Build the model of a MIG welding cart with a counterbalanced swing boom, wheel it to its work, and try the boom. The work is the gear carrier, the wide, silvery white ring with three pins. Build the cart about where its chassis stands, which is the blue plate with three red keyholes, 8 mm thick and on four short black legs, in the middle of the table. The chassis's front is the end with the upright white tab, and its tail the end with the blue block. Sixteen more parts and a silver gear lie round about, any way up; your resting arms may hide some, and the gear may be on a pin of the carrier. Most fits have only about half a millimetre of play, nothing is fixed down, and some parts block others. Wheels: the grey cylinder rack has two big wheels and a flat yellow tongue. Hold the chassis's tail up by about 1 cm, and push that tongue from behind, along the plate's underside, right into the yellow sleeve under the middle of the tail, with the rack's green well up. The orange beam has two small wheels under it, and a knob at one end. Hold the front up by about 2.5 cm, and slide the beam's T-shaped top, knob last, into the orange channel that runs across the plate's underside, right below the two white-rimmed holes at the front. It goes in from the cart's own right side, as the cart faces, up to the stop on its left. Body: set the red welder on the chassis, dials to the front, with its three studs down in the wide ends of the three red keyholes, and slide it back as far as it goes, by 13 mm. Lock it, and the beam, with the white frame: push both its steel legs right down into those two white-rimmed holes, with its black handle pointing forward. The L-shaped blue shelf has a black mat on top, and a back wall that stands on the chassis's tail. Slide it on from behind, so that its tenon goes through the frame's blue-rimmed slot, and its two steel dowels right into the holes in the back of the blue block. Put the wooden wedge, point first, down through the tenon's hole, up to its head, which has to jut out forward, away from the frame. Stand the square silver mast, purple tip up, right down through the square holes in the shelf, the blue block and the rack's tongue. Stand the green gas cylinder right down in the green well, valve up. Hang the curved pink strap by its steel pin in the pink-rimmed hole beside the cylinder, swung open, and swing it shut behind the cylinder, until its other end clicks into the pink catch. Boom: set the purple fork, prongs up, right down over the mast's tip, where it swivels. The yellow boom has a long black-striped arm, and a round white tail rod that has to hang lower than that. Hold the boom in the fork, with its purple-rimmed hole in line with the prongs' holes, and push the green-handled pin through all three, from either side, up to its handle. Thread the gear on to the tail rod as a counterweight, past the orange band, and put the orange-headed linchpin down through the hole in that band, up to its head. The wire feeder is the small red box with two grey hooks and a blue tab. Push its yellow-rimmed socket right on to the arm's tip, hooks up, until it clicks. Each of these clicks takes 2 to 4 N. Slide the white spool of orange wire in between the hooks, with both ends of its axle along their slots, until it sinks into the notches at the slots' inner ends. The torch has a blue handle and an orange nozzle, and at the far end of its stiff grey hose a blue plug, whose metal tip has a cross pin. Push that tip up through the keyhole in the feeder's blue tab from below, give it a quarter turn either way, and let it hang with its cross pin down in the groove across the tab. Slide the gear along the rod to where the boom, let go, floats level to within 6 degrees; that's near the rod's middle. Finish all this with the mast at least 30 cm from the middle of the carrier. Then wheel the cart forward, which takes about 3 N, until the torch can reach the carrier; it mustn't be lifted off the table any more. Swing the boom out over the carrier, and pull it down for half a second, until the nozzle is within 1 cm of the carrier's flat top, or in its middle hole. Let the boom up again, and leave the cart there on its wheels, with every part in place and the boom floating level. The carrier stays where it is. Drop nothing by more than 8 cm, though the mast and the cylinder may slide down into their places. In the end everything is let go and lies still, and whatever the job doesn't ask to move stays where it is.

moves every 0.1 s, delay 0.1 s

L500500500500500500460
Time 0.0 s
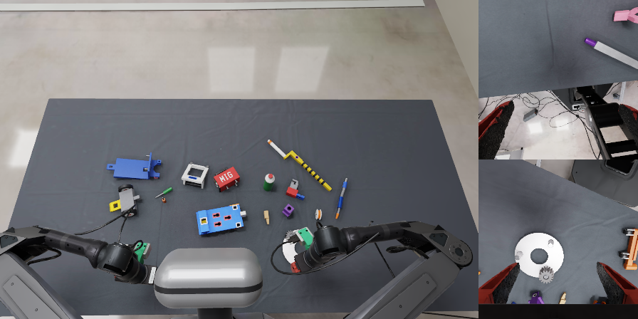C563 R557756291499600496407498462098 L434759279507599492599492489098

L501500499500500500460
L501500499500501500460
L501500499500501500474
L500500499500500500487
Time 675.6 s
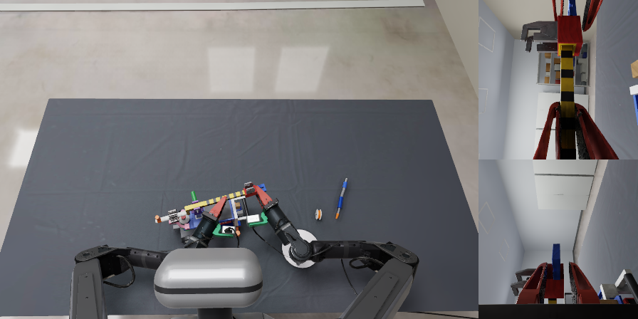C563 R518748350446502584503600499028 L493744340549499587504600499012

L498501501
L498500501
L498500501
R505498497
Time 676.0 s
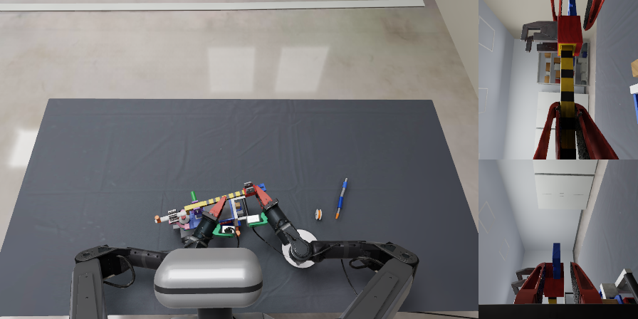C563 R518748350446502584503600499031 L493744340548499587504600499012

R510498493
R511498493
R518494491
R524487488499503499500
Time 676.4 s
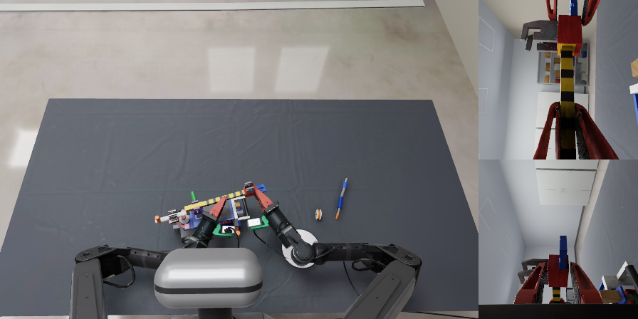C563 R518746347443501582502600500031 L493744340548499587503600499012

R525479489500503499509
R522472492500503499509 L498501501
R517482499500504498505
R512493503500503499500
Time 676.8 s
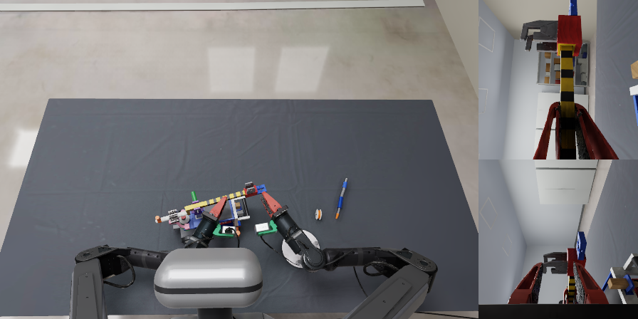C563 R523738341443501582502600499039 L493744340549499587504600499012

R509501504500503499500
R508502504500503499500
R508502504499503499500
R508502504499503499500
R506502503
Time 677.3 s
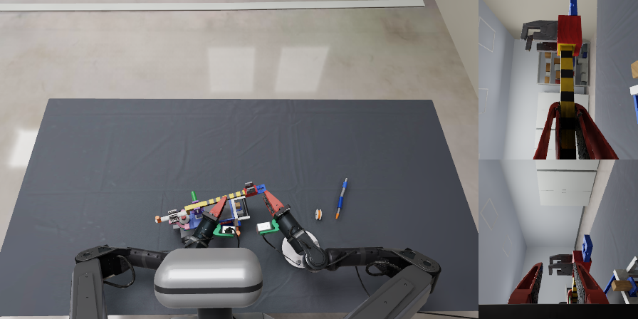C563 R524737342444502583502600499040 L493744340549499587504600499012

R504501501
R502501501
hold
hold
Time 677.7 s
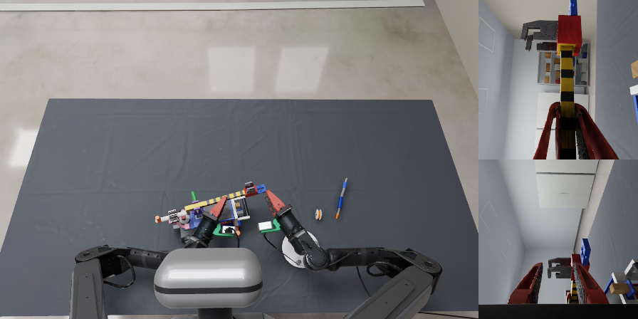C563 R525737342445502583502600499040 L493744340549499587504600499012

hold
R500500500500500500513
R500500500500500500513
R500500500500500500507
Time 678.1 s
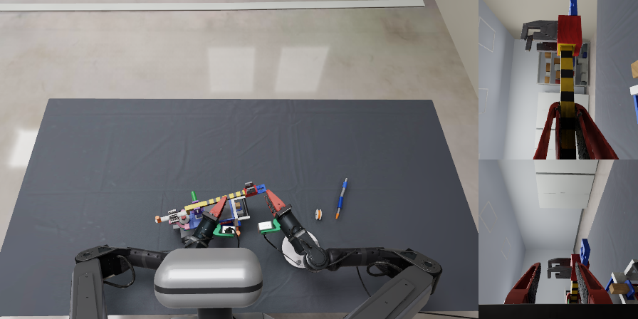C563 R526737342445502583502600499048 L493744340549499587504600499012

hold
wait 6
R502501500500501499500
R507504502499502494500
R515509503497505488500
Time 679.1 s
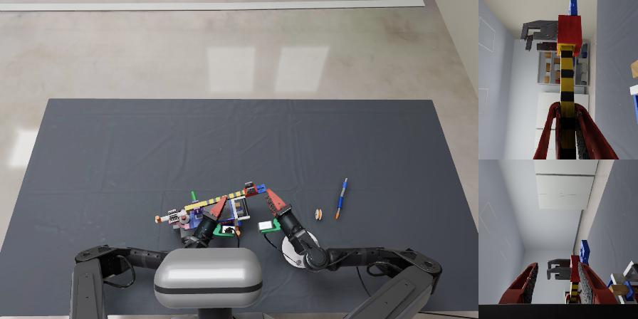C563 R526738343446504584505600499052 L493744340549499587504600499012

R524512503496507483500
R528516501494506479500
R533519498493506476500
R535519493492505474500
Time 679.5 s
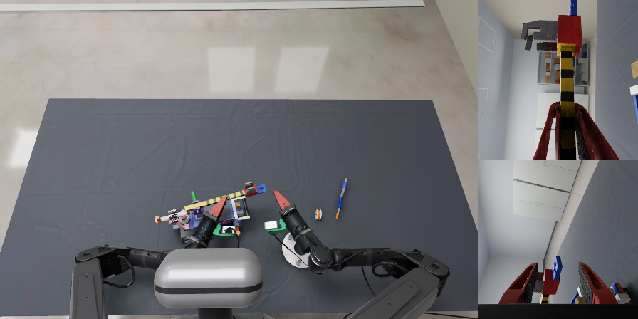C563 R536745343457523587531595490052 L493744340549499587504600499012

R535520488490503472500
R533518484489500473500
R531516482489498476500
R527513483490498480500
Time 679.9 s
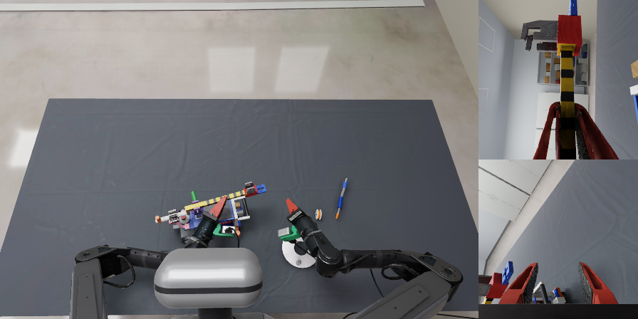C563 R549754338474550583565573477052 L493744340549499587504600499012

R521509486492498484500
R511504491495498491500
R504500496499499497500
hold
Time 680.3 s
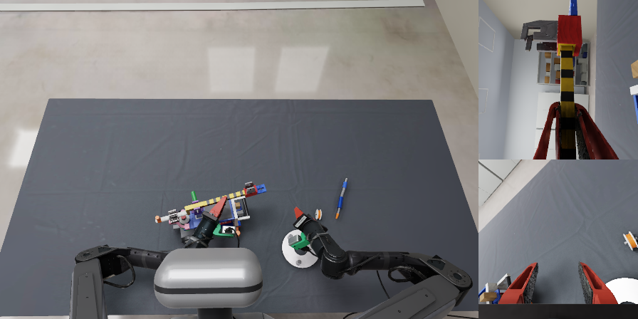C563 R556758334482562577578557472052 L493744340549499587504600499012

hold
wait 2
R501502501499500499500
R505509503497499495500
R510519507494497490500
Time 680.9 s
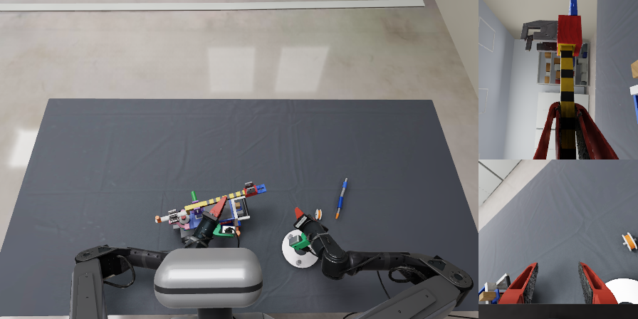C563 R557758334483563576579555473052 L493744340549499587504600499012

R517527511491496487500
R520531513488495485500
R522533513486494484500
R522533513485493485500
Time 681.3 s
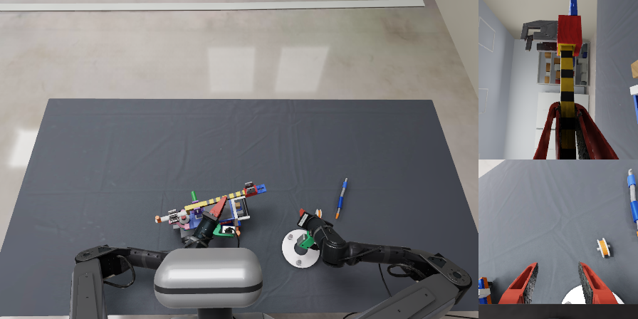C563 R565769337493575565590533473052 L493744340549499587504600499012

R522532511483493487500
R522530510483492489500
R519525509484492491500
R517521507485493494500
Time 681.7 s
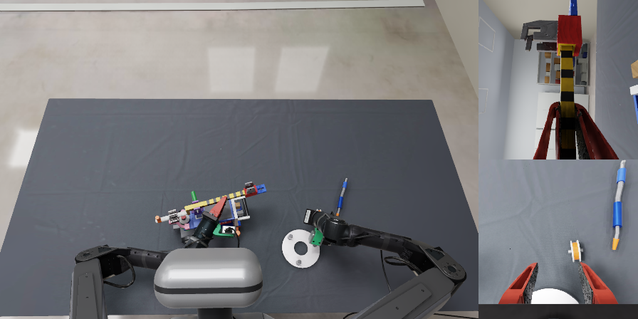C563 R573781339501588548597510479052 L493744340549499587504600499012

R512517506486493497500
R510513506489495498500
R506508505492497499500
R502504504496498501500
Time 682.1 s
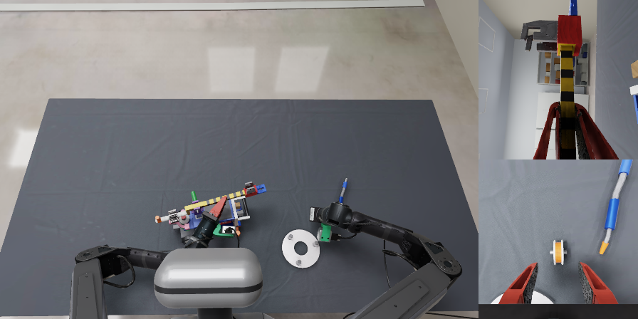C563 R580788341504595529599500488052 L493744340549499587504600499012

R499502503
R499501502
hold
hold
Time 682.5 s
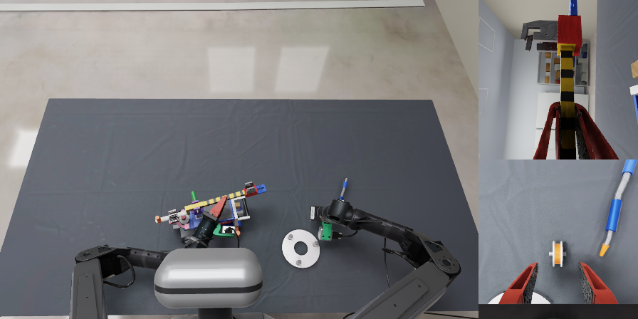C563 R580789341503596526599500490052 L493744340549499587504600499012

hold
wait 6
R500504501
R500508502
R500510503
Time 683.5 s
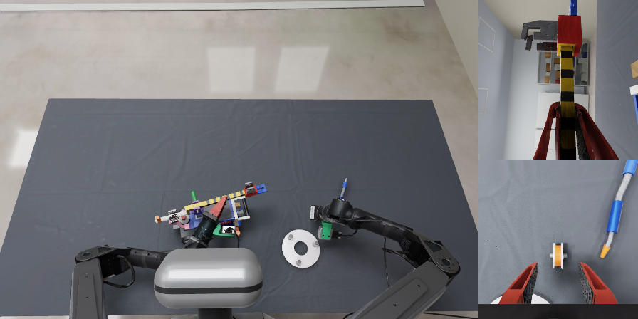C563 R580790342502596526599500489052 L493744340549499587504600499012

R500510502
R500509502
R500507502
R500507501
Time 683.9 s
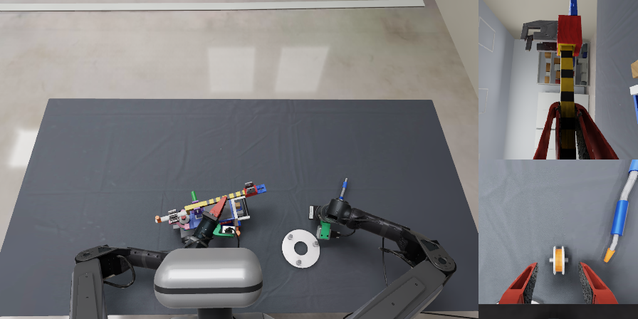C563 R580793343502597526599500489052 L493744340549499587504600499012

R500506501
R500506501
R501506502
R500506501
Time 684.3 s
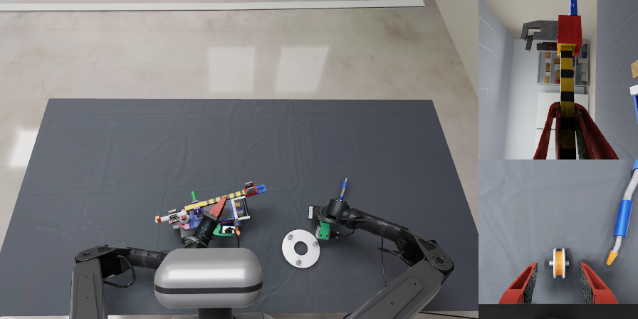C563 R580795343502597526599500489052 L493744340549499587504600499012

R500505501
R500504501
R501504501
R501504501
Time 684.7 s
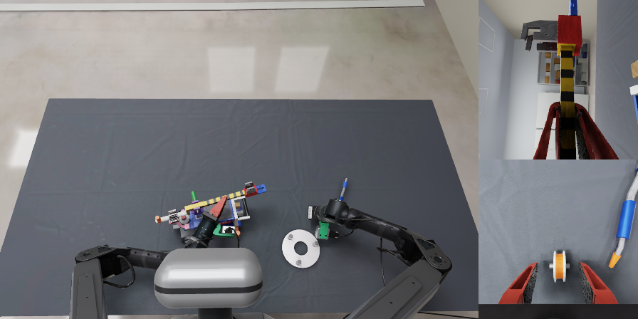C563 R580797344502597526599500489052 L493744340549499587504600499012

R501503501
R500503501
R500503500
R500504500
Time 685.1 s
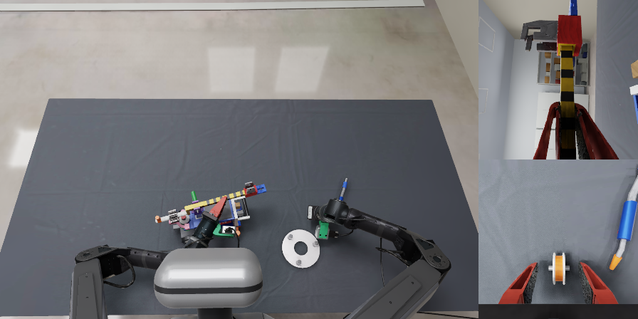C563 R580798344502597526599500489052 L493744340549499587504600499012

R501504501
R501503501
R500502501
R500503500
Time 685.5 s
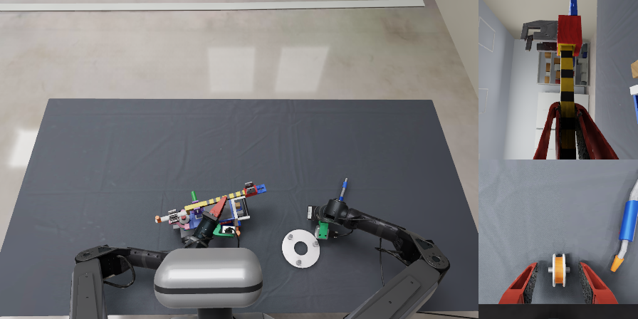C563 R580799344502597526599500489052 L493744340549499587504600499012

R500503500
R501503500
R501502501
hold
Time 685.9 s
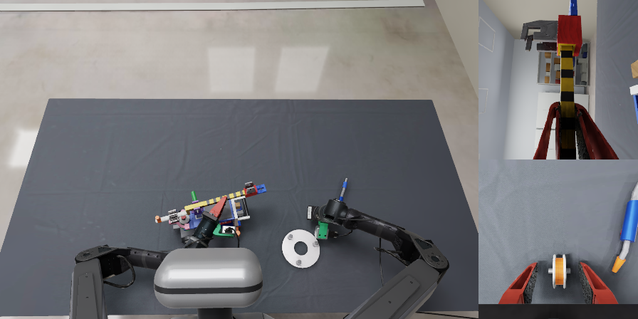C563 R580799345502597526599500489052 L493744340549499587504600499012

hold
hold
hold
R500501500499500499460
R500501500499500499460
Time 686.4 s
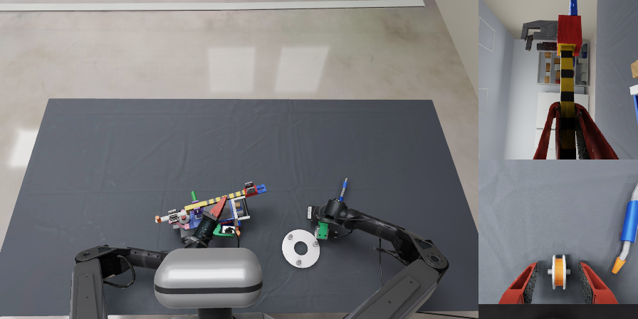C563 R580800345503596526599500489045 L493744340549499587504600499012

R499500500500500500462
R501500500500500500476
R501500499500500500476
R501500499500500500476
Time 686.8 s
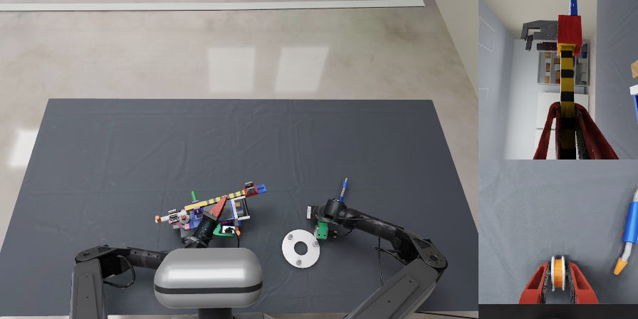C563 R580800345503597526599500490025 L493744340549499587504600499012

R500495499
R500491499
R500481500
R501472501
R501466502
R502465501
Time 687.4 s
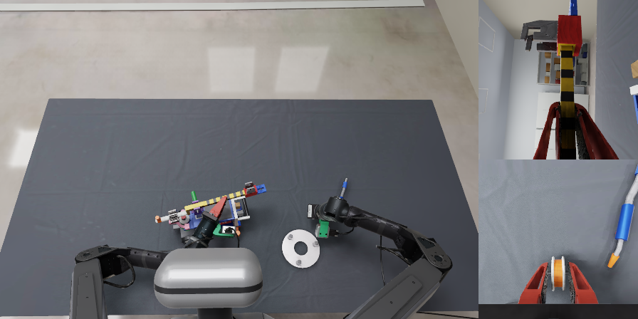C563 R579793344503597525599500490025 L493744340549499587504600499012

R501477501
R501490501
hold
hold
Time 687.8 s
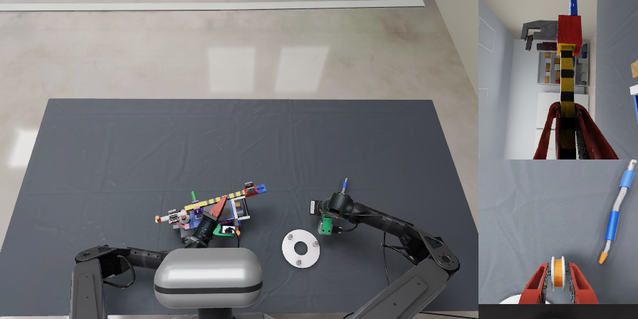C563 R580785345503596526599500490025 L493744340549499587504600499012

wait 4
R499499502500501501490
R493495506499504502490
R486489512498508504490
R476481520498512507490
R467474525498514509490
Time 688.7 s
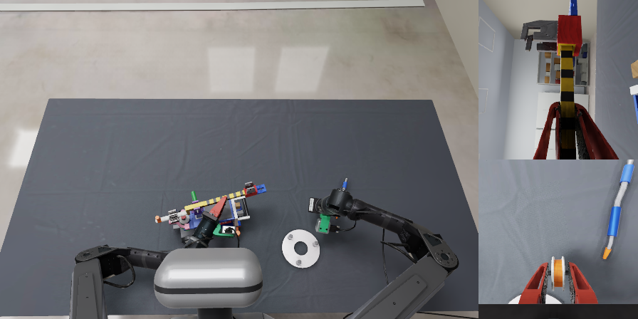C563 R577783346500597523598504481025 L493744340549499587504600499012

R460466527497516509490
R454459528496519510490
R447451527495520511490
R444444524494520510490
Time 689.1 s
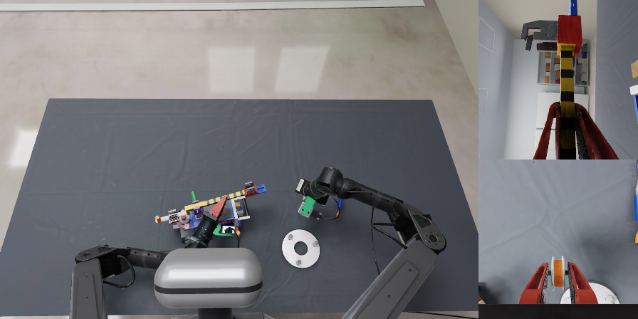C563 R562770354492598517588515454025 L493744340549499587504600499012

R441438519493520510490
R438433513493519509490
R438430506492519507490
R438428500491518506490
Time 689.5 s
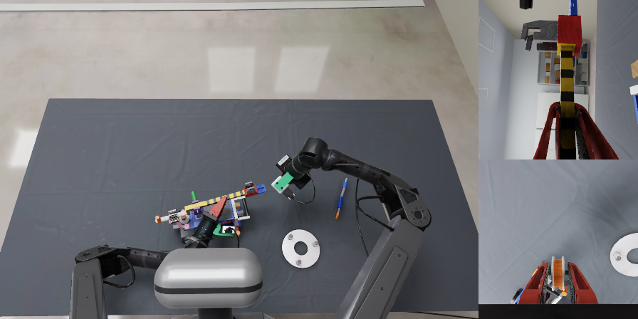C563 R541746359483598508566518427025 L493744340549499587504600499012

R440429493491517505490
R444432487491516504490
R449437483492514502490
R455443481493513501490
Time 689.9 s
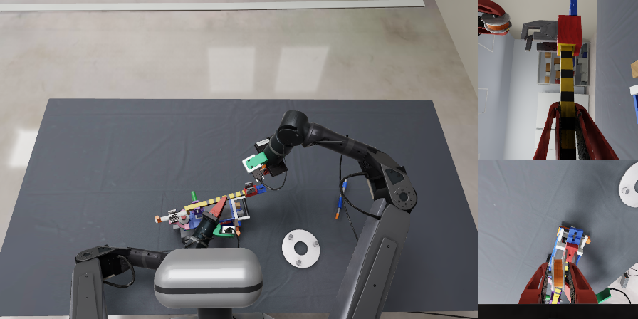C563 R520720355477597499543509410025 L493744340549499587504600499012

R461452480494510500490
R468461482495508500490
R476472486496506500490
R485483491498504500490
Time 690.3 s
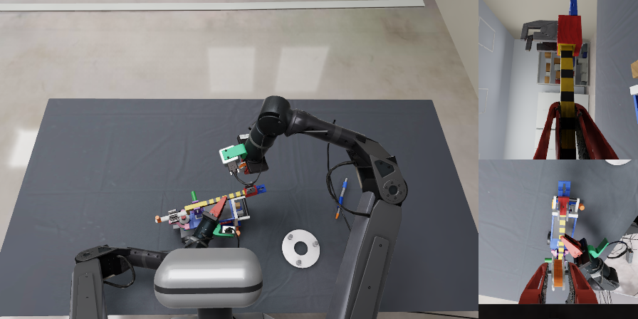C563 R506702347475597493529501404025 L493744340549499587504600499012

R493493497
R497497501
R498499501
R498499501
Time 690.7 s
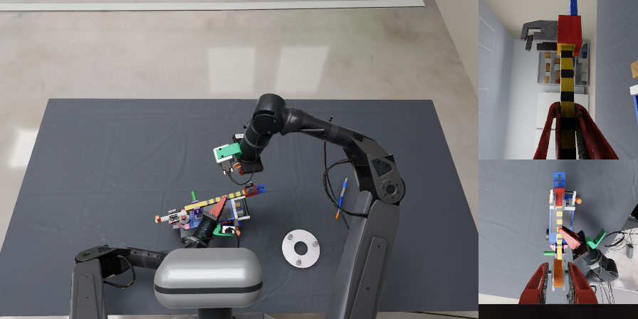C563 R504700345475597493527499404025 L493744340549499587504600499012

R498499501
R498499500
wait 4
R499512502
R498542505500500499490
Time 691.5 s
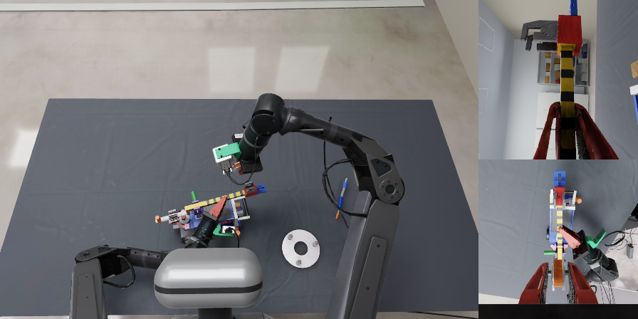C563 R504699345475597493527500404025 L493744340549499587504600499012

R497578505
R495599497
R495592489
R496562488
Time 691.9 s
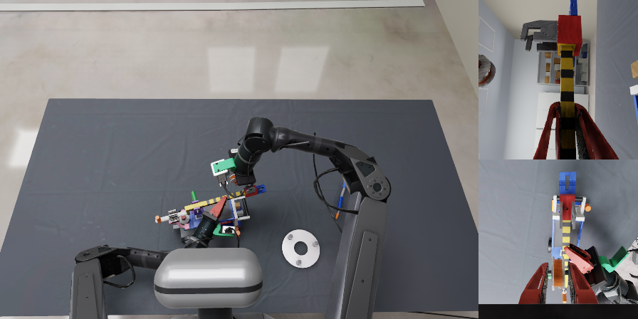C563 R501728346477597494526500403025 L493744340549499587504600499012

R499528492
R501506499
R502501500
hold
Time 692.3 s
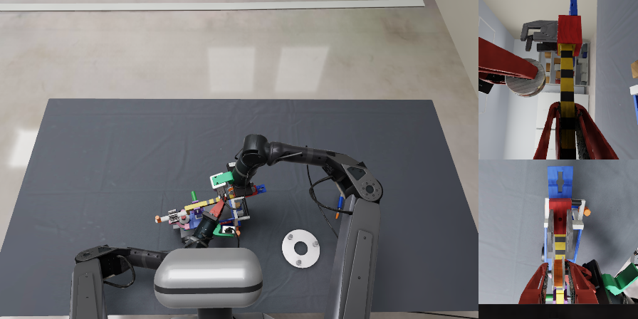C563 R500739344477597492527498404025 L493744340549499587504600499012

hold
hold
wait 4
R501500501500500501490
R503500501
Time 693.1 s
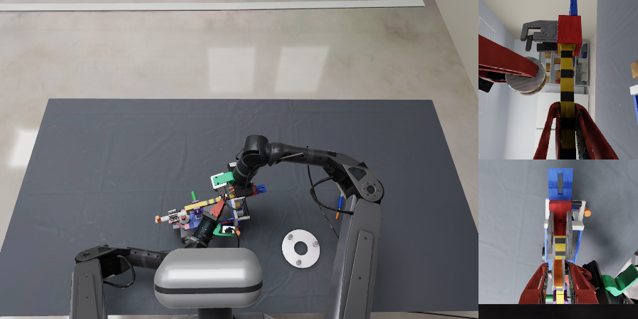C563 R501739344477597493527499404025 L493744340549499587504600499012

R504500501
R503500500
R502500500
R502500500
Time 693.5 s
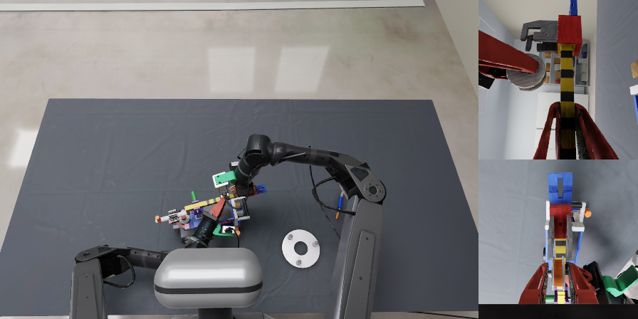C563 R502739344476597493526499403025 L493744340549499587504600499012

R503500500499499500490
R503500500
R502500500
R502500500
